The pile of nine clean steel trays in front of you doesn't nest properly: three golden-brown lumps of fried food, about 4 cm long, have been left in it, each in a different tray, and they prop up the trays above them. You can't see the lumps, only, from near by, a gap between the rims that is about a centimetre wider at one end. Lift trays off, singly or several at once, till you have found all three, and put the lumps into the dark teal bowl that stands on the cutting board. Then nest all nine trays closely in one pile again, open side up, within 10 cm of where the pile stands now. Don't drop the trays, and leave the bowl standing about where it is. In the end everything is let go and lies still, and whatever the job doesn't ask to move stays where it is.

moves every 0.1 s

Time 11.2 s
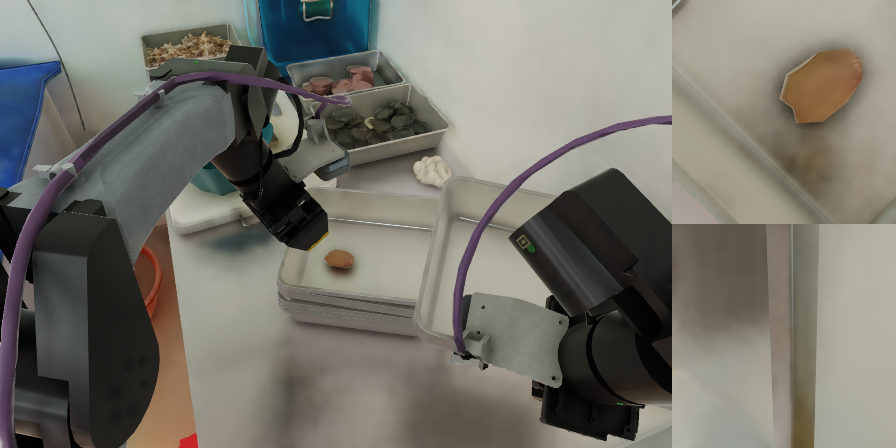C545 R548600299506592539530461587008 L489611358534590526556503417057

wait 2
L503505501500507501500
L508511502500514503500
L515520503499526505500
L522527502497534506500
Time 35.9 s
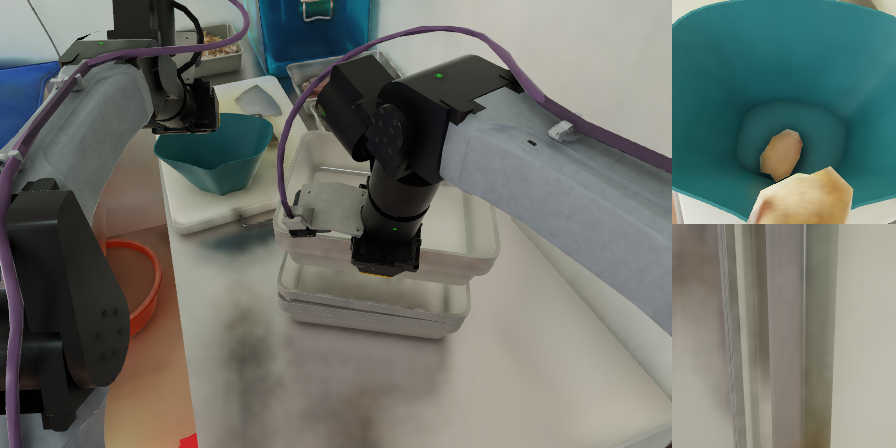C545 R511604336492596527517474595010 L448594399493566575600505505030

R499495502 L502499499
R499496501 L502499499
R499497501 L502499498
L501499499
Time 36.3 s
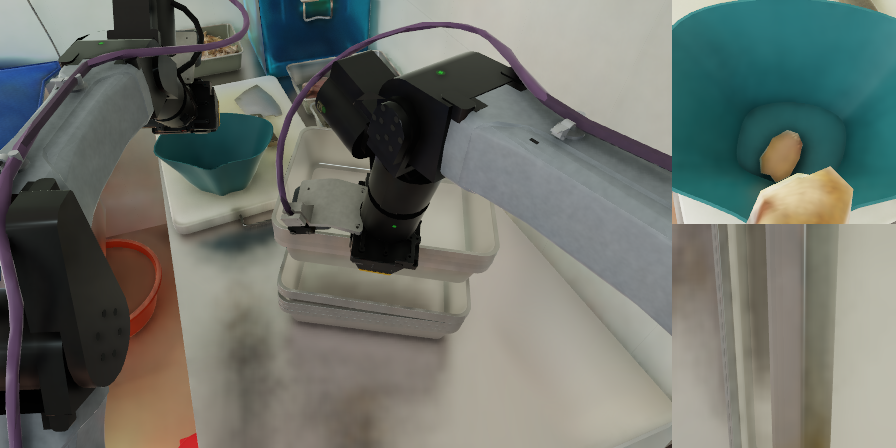C545 R510603336492596528517474595010 L448594399493566575600505505030

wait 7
R500506500 L501505503
R500512500 L500511507499501500500
R500526499 L500525516498501500500
R502540498 L500539526496501500500
R503544495 L501550533495501500500
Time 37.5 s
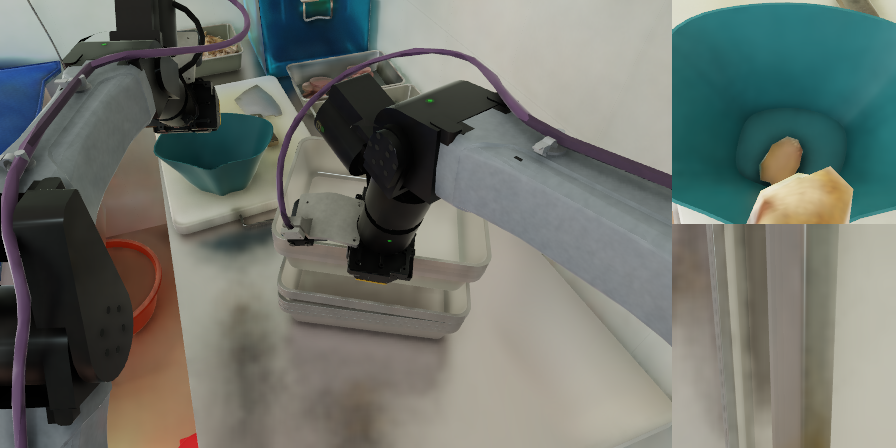C545 R510611337492596528517474595010 L448595402493565576600505505030

R503538496 L501560536494501500500
R501525499 L501557526494501500500
R499518502504500502491 L501545520496501500500
R499514502504500502491 L500533517
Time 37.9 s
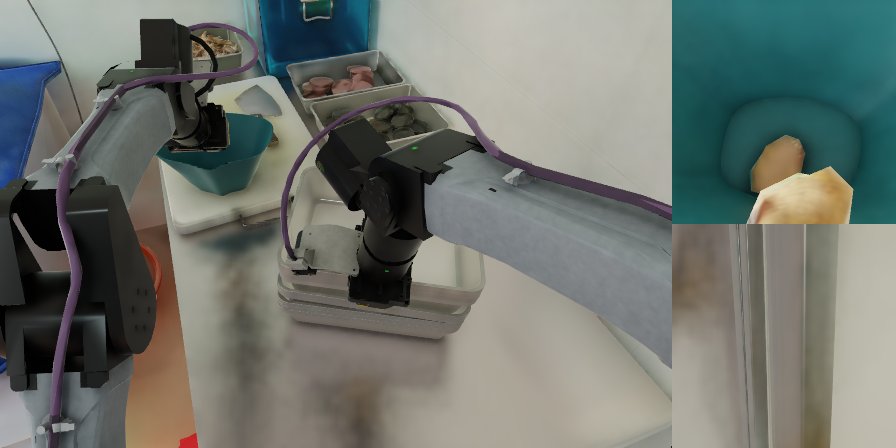C545 R510621336493596527517475595010 L448609407493569572600505505030

R501514499 L500528518
R502509497501500501540 L500530517
R503505496500500500540 L501533516
R504506492498500500540 L501531513498500500514
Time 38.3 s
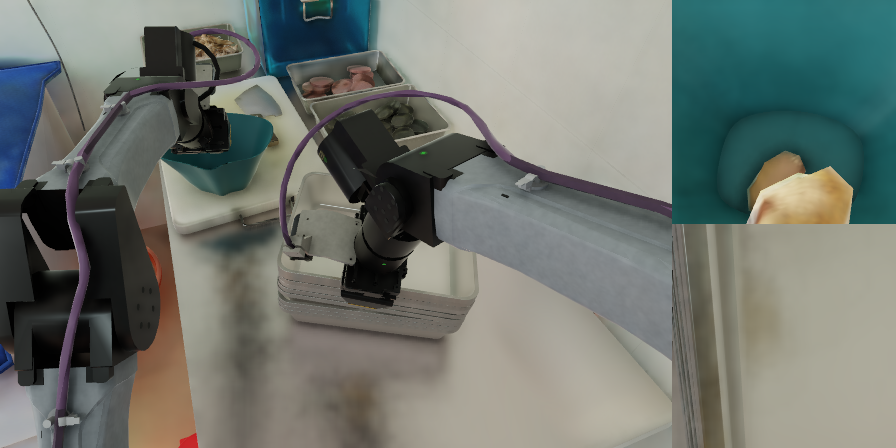C545 R508615342487591540519463591051 L447611410493568573600505505032

R508525480489499496522 L501528511498500500511
R510541475484499493515 L500523509498500500506
R512548470480499492505 L499520509
R512548470480499492500 L499521508
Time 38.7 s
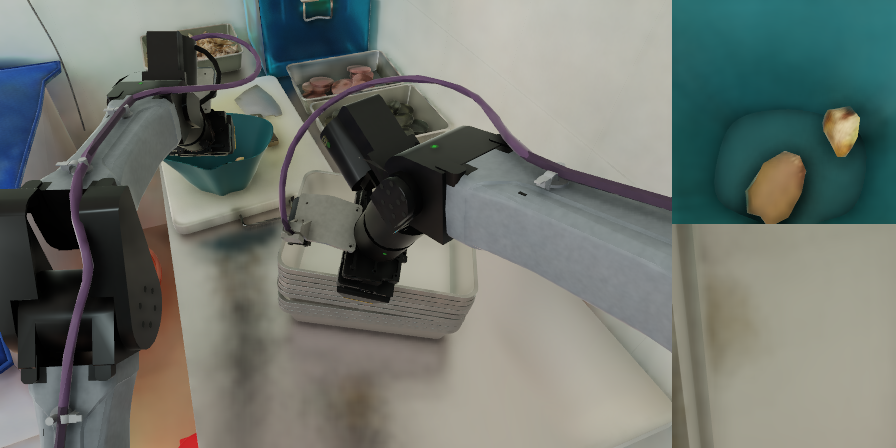C545 R507613343486589544521459589069 L447612411493568573600505505041

R512544472481499492500 L500521508
R510537475483499493500 L500521506
R510528475487499494500 L500518503
R509519477491500495500 L500509501
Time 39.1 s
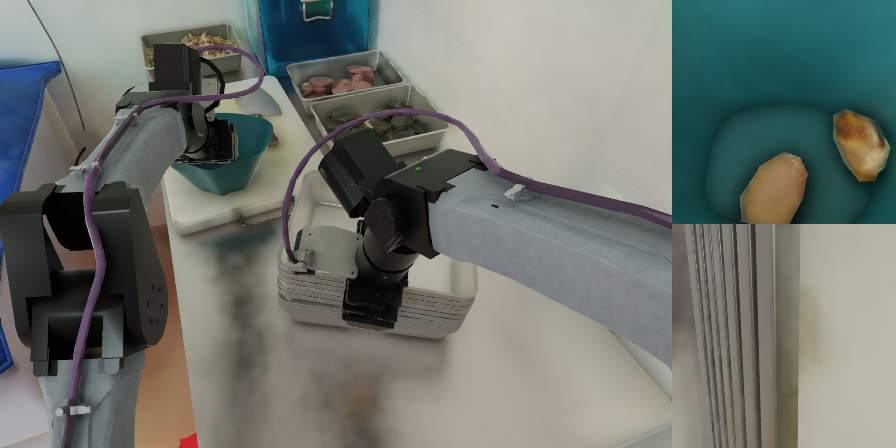C545 R510623339490594534518468593069 L447618412493570571600505505041

R506515484493500495500 L500491497
R503512492495500495500 L500480494
R503512497495501494496 L500465486
R502514498495501493500 L501453477501500500500
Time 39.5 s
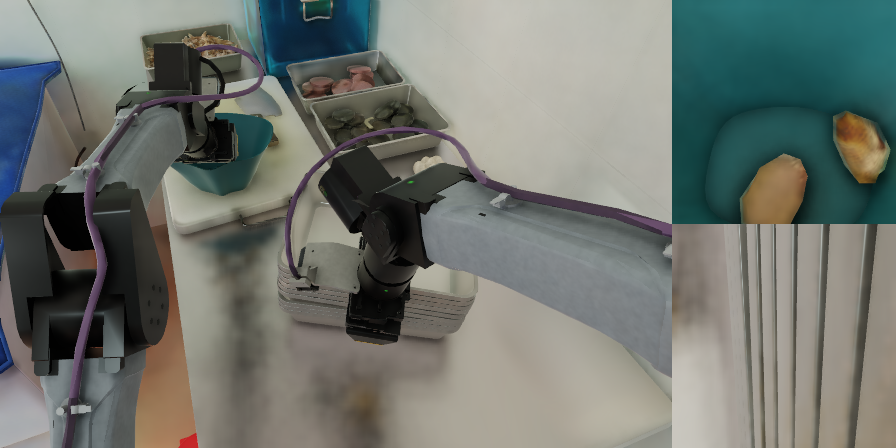C545 R511629337494596529517473595067 L447618412493570571600505505041

R502506499497501495500 L501437466503500500512
R501497500499501497500 L501420457506500500512
R501492499 L501424459506500500510
R501492499 L501438465505500500500
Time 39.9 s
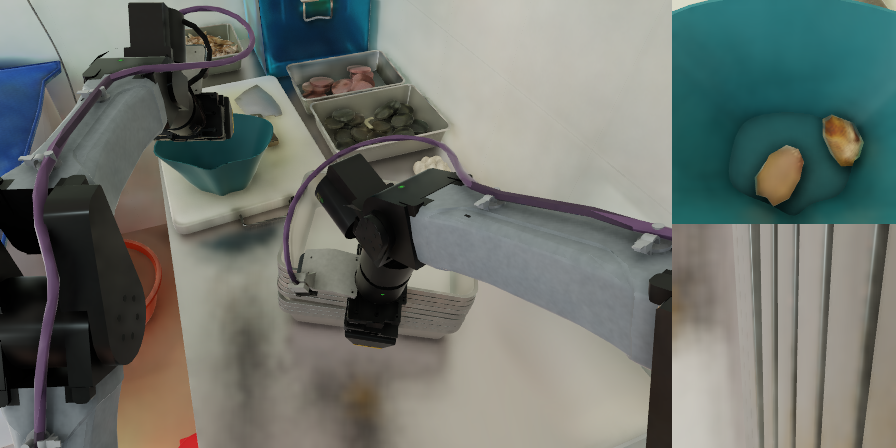C545 R511631337495596527516474595066 L448598404493564576600505505055

R501492499 L501468475
R501493499 L501494480496501500500
R501494499 L501504484494501500500
R502498498 L501503484495501500500
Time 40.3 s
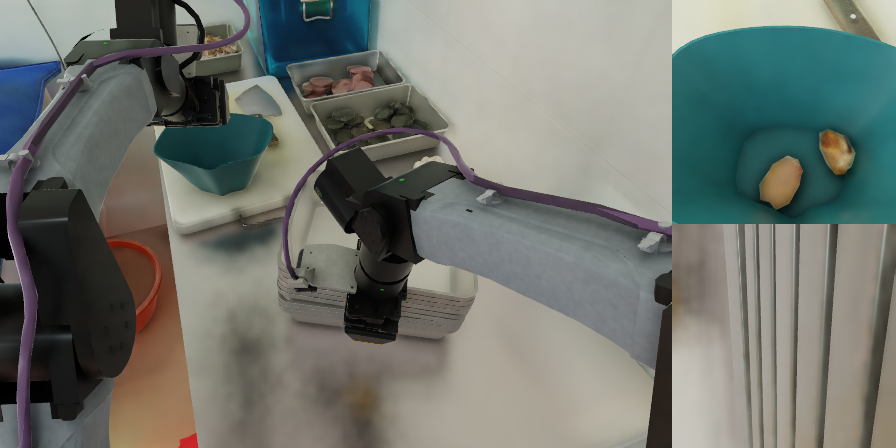C545 R511629337496596527516474595066 L448593402493563578600505505056

R501500498 L501501485496501500500
L502501486496501500500
L501496488
L501488491
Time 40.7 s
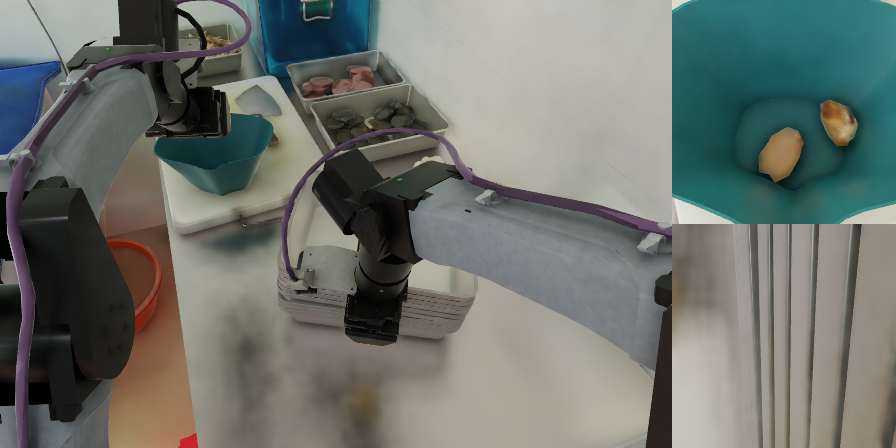C545 R511629337497596527516474595066 L448596400493567574600505505056

L501487494
L502491497
hold
L501506501
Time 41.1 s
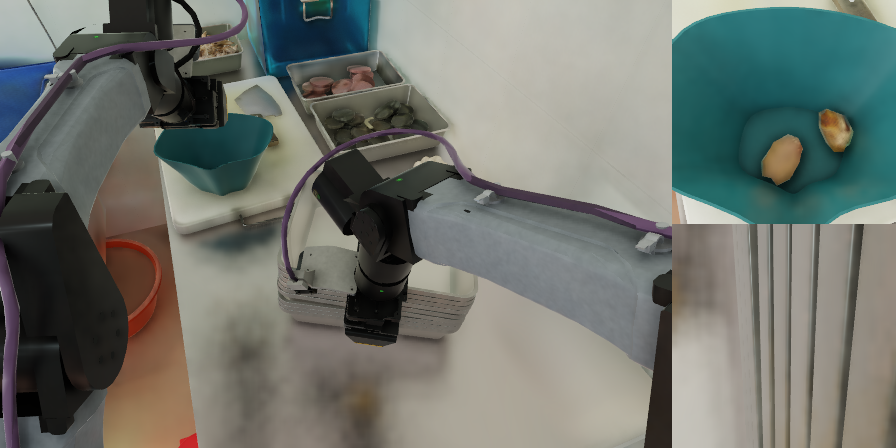C545 R511629337497596527517474595066 L448591398493565576600505505056

L500507502
L501507502
L501506502
L501506502
L500506502
L500505502
L500505502
L500505502
R500500500500499500460 L500505502
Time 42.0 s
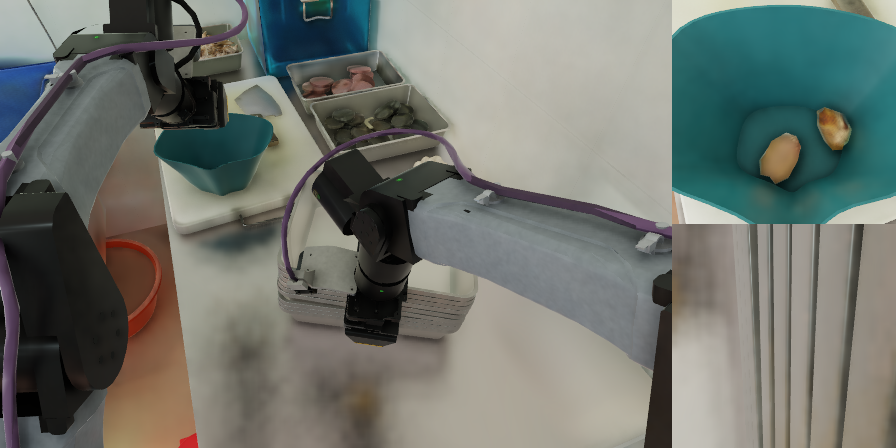C545 R511629337497596527517474595057 L448591398494565576600505504056

R500500500500499500460 L500505502
R500500500500500500460 L500505502
R500500499500500500473 L500505502
R500501499500499500484 L500503501
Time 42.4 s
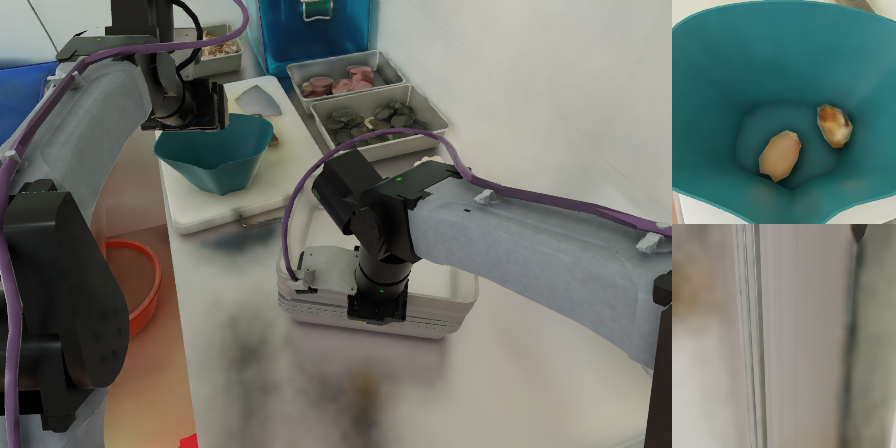C545 R511629336498596527517474595012 L448593399494566575600505504056

R500501499500499500489
R500500500500499500489 L499498500
R500500500500499500489 L500498500
L500498500
L500498500
L499498500
L500498500
L500498500
L500498500
R499496503501499500490
R498492506502499500490
R496487510504499500490
R494482514505499500490
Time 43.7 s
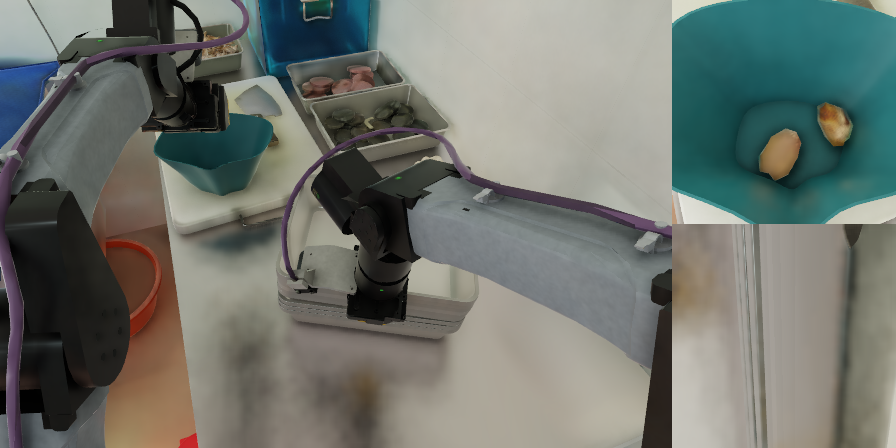C545 R511629337498597526517475595012 L448593399494566575600505504056

R492477517506499501490
R491471520508499502490
R490464523510499502490
R489456526511499503490
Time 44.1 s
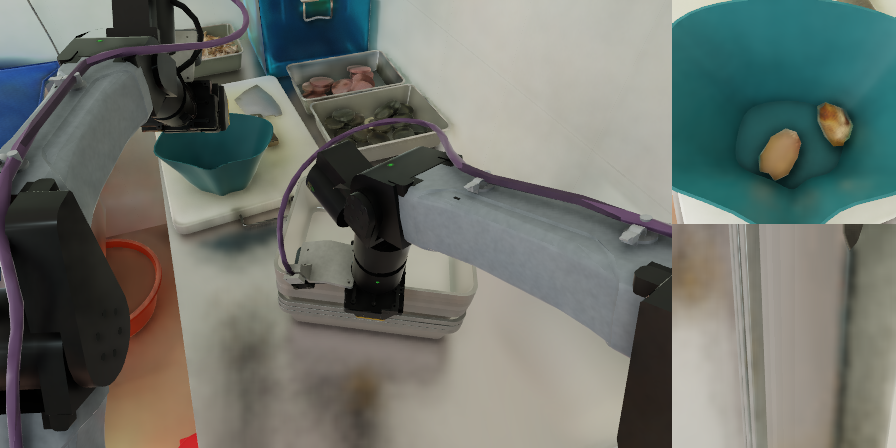C545 R511628337501597523516478596012 L448593399494566575600505504056

R489449529513499504490
R488442531516500505490
R489431530519500505490
R490420531522500506490
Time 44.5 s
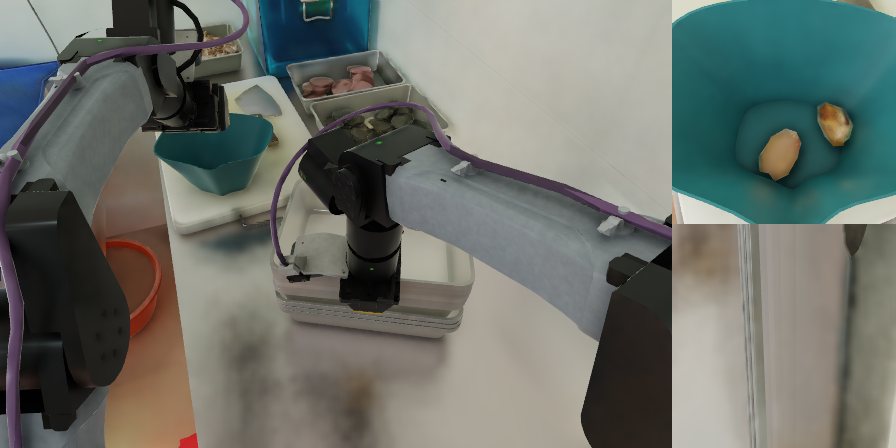C545 R510625337503599516514483598012 L448593399494566575600505504056

R491408530525501506490
R491398531528501507490
R500402522530503507490
R510410512530505506490
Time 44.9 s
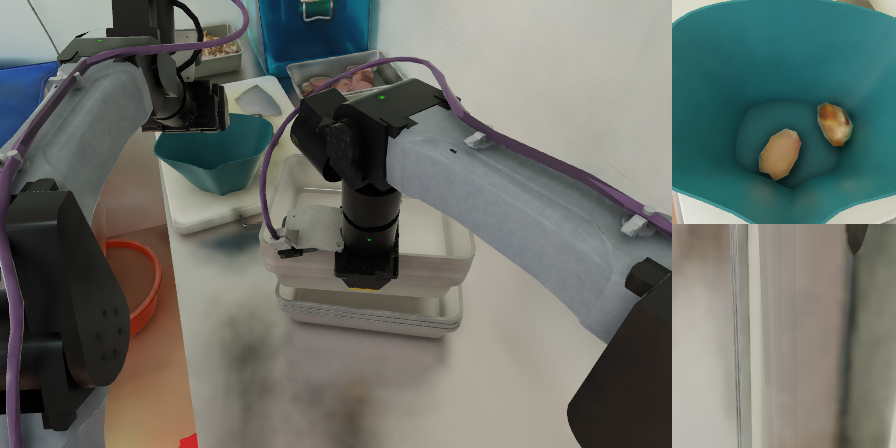C545 R508614337501598518511482598012 L448593399494566575600505504056

R527426495528507504490
R541429482528510504490
R547426478531511506490 L506503495499505501500
R547426483534512507490 L513507490497510502500
